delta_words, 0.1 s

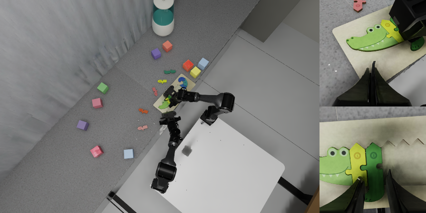R 98 1342 430, -19 96 21, 67 -3 74, 29. L 52 1348 327, -23 63 74, 97 5 25, 0. Camera 1365, 0 96 27, 100 0 0

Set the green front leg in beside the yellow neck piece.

R tipaway 0 close 1 L left 1 down 2 near 1 tipaway 0
